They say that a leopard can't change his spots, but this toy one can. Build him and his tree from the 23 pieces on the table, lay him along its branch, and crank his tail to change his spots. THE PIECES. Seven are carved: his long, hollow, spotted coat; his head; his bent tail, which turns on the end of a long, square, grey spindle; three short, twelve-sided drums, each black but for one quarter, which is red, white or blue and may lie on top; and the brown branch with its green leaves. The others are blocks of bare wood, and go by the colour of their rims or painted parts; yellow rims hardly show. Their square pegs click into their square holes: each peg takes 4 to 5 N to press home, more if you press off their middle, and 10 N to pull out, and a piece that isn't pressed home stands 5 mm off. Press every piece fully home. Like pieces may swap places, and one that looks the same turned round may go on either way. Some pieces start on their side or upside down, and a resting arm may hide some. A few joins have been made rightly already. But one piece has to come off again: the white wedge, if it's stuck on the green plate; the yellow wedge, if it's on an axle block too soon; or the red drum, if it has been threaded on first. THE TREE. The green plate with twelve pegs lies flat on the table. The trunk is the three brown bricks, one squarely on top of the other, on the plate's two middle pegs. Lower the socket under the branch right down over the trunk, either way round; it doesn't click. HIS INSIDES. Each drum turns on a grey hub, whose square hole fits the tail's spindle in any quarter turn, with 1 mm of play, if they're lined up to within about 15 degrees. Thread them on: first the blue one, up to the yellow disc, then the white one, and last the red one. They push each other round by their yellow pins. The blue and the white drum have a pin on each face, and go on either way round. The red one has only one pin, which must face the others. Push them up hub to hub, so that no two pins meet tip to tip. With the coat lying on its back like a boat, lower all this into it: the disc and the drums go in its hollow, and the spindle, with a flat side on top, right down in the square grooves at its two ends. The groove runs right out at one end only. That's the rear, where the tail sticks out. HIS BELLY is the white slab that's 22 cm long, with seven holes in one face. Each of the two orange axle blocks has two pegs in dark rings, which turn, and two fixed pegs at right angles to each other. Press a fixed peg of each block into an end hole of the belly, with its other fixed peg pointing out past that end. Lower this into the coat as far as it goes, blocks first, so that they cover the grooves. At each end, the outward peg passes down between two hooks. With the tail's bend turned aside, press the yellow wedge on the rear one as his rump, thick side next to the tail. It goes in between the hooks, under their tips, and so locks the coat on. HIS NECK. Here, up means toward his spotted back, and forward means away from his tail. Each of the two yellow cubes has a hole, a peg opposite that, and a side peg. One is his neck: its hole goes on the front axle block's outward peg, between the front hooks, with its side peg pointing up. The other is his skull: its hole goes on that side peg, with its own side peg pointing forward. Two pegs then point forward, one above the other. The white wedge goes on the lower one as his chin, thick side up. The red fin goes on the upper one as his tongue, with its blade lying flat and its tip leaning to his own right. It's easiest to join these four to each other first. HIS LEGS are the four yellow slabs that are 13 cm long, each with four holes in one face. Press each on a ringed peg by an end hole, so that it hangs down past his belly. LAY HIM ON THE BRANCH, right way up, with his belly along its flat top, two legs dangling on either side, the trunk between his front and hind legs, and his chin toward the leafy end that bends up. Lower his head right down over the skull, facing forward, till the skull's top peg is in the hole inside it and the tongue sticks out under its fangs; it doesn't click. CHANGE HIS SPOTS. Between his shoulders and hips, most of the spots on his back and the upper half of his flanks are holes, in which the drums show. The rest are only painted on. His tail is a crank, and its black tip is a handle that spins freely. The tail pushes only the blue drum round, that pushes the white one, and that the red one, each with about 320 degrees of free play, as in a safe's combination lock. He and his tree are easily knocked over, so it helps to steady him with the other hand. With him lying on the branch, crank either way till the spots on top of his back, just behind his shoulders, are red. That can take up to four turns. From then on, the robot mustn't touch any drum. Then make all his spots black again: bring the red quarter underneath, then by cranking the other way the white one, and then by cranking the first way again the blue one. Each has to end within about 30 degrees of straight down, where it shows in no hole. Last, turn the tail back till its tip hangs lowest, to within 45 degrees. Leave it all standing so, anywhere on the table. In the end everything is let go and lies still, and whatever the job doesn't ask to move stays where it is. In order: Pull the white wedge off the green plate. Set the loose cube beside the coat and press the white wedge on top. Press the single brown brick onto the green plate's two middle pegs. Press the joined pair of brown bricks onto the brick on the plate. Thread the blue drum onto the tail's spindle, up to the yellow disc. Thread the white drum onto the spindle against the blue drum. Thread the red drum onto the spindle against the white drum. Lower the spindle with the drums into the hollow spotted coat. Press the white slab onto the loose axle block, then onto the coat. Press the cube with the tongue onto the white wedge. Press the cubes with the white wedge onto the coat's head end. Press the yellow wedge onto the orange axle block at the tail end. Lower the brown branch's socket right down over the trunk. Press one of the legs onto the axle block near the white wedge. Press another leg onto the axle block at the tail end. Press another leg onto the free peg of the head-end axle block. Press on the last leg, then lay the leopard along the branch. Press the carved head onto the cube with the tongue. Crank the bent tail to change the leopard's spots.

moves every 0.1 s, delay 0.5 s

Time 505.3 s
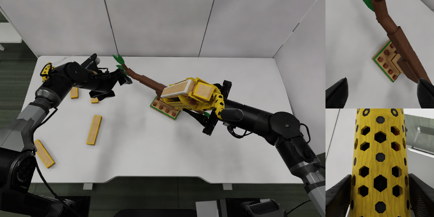C564 R518629320418526551457530415063 L465669352550582529578443527078

R505503506484506506490 L457532515500506520500
R505503506484506507490 L456532515500507520500
R505504506484506507490 L455532514499507520500
R505503506484506506490 L455532513499507519500
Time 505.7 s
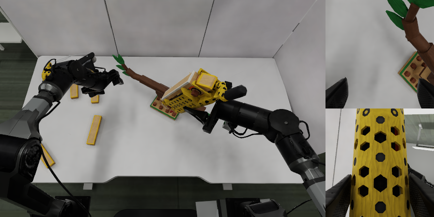C564 R519632322419530551451514414063 L454677358536589529587457523078

R504507508485506506490 L458531512499507518500
R504509509487506505490 L461530511499507517500
R503510509489505504490 L466527509499507515500
R503509508491505504490 L471524507498506513500
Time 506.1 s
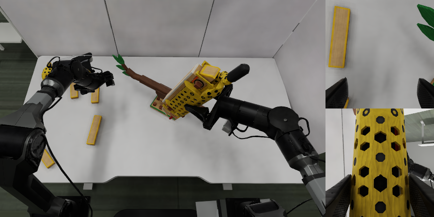C564 R520634323421534551445496416063 L443685363522593529594472519078

R503506506494504503490 L478518505498505510500
R503507507496503503490 L484518504499504507500
R503508508497503503490 L488518503499504505500
R502509509498502502490 L490519502499504505500
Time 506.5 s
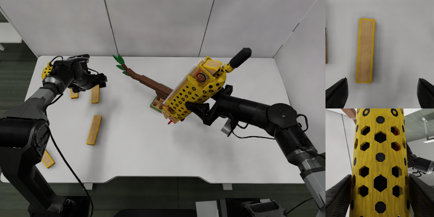C564 R521637325422537550441483421063 L434691367510596528598485515078

R502508508 L491519501499503504500
R502507508 L491518501499503504500
R502506507499503502490 L491519501498503504500
R502506507499503502490 L491520500498503504500
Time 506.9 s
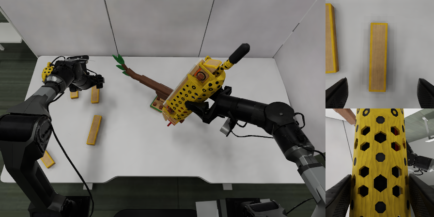C564 R522640327422539549440477423063 L428696369504596527599493512078

R502505506499502502490 L491517499498503504500
R502502504 L491513499499503504500
R502500503498502502490 L491511498499503504500
R501499502498502502490 L491511498498503504500
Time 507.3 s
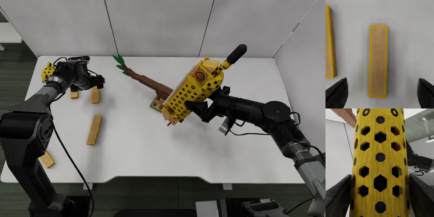C564 R522643329422539549440477423063 L428698370504596528599493512078

R501499501498502502490 L491511497498503504500
R501499501 L491511497498503504500
L491511497498503504500
L491511497498503504500
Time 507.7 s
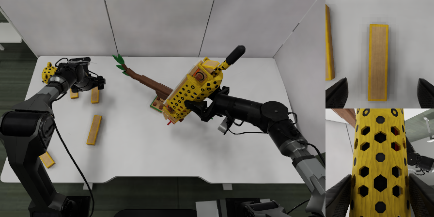C564 R522645330422539550440477424063 L428700371504596528599493512078

L491511497498503504500
L492509497498502504500
L495506497499501503500
L498504497
L499503497
L500502498
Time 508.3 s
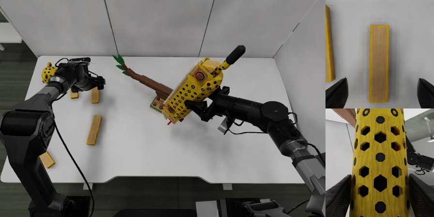C564 R522645330423539550439477424063 L427701371503596528599494511078

L500502498
L500502498
L500502498
L500502498
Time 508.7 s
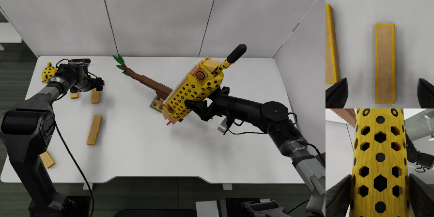C564 R522645330423539550439475425063 L426702371501596527600497509078

L500502498
L499502498
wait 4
L502508506501501499500
L503515512502501498500
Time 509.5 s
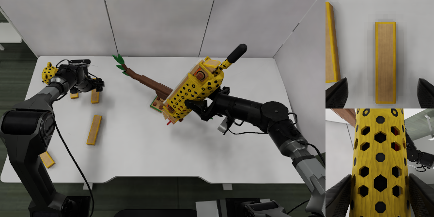C564 R522645330423539550439475425063 L426703370500596527600497509078

L503514511
L502513512502500499489
L501510512502500499489
L501510513502500499495
L501507510
L500505509502500499493
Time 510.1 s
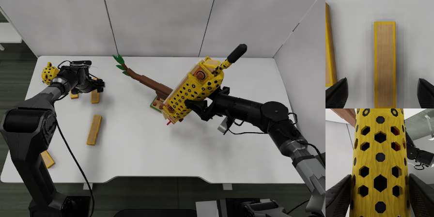C564 R522645330423539550439475425063 L426706371501596527600497509078

L500504508502500499493
L500504508
L500505508501500500493
L500505508501500500493
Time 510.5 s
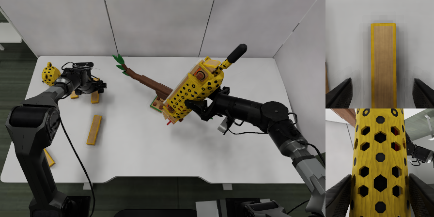C564 R522645330423539550439475425063 L426711373501596527600496508068

L500504508
L500501506502500499460
L500499506502500499460
L500498505502500500461
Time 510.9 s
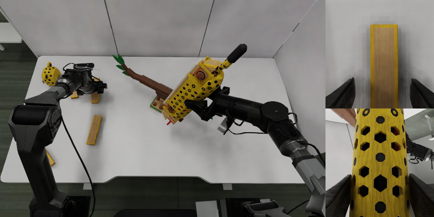C564 R522645330423539550439475425063 L426714374502596528600496509061

L500498503501500500469
L500498503501500500469
L501498503501500499469
L501498503
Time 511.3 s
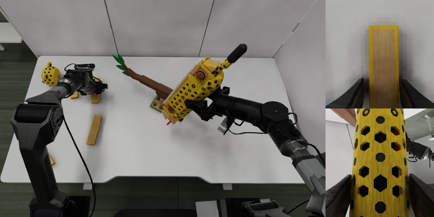C564 R522645330423539550439475425063 L426716376502596528600496509035

L501498503
L500498503
L500498503
L500498503
L501498503
L501498503
L501498503
L501498503
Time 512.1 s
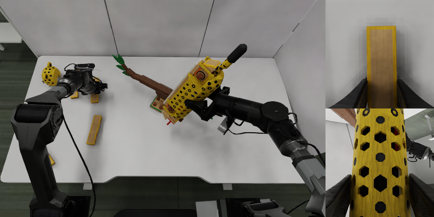C564 R522645330423539550439475425063 L426716376502596528600496509031

L501498503
L501498503
L500499502
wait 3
L498487494499500501490
L497474488497500502490
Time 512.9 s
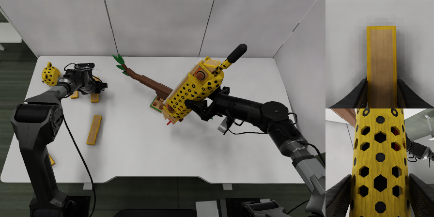C564 R522645330423539550439475425063 L426716377502596529599495509031

L499460474497500502490
L501452462497500501490
L503450457500503503490
L505451456502507505490
L507459466505512509490
L507467477507516511490
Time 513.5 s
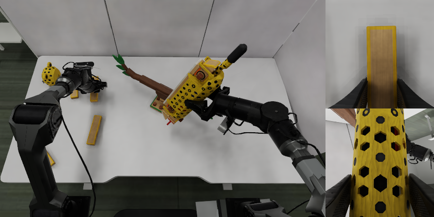C564 R522645330423539550439475425063 L426711375502596528600495509031

L506475487508518512490
L506478494510520512490
L507480498511520512490
L509481500511520513490
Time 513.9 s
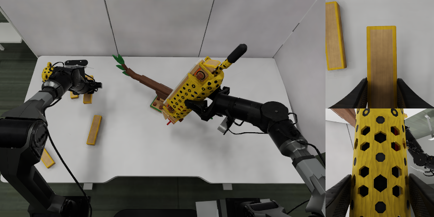C564 R522645330423539550439475425063 L426694364500595530600498505031

L511482502511520513490
L512483502511520512490
L513484502511520512490
L514484503511520512490
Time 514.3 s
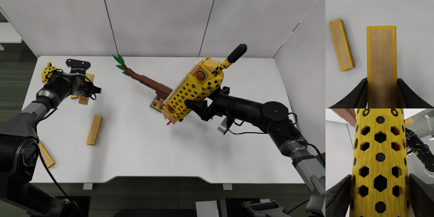C564 R522645330423539550439475425063 L428685360496592540599510487031

L517484503511521512490
L518484502511521511490
L519485501510521511490
L520485500510521511490
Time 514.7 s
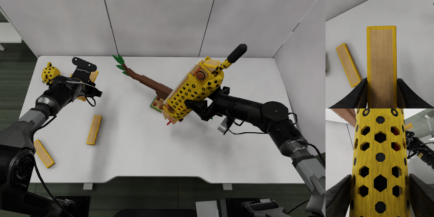C564 R522645330423539550439475425063 L431679362495585552592524468031

L522485499511521511490
L524486497511521511490
L525486496511521511490
L526486495511521511490
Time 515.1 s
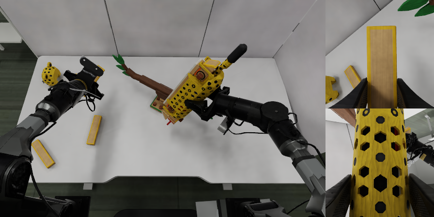C564 R522645330423539550439475425063 L435674363499578562579539453031

L526486493511521510490
L527486491511521510490
L528487489511521510490
L529488488511521510490
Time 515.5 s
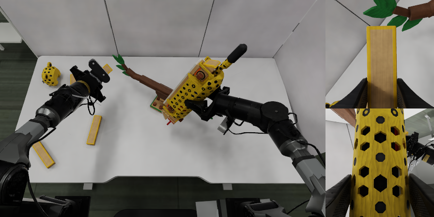C564 R522645330423539550439475425063 L442670364505571570562553442031

L529489486511521509490
L530489484511522509490
L530489482510522509490
L531490480510522509490
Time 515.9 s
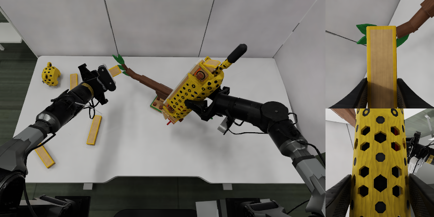C564 R522645330423539550439475425063 L450666363515563576542566437031

L531492478510521508490
L530493476510521507490
L530493474510521507490
L529493473510521507490
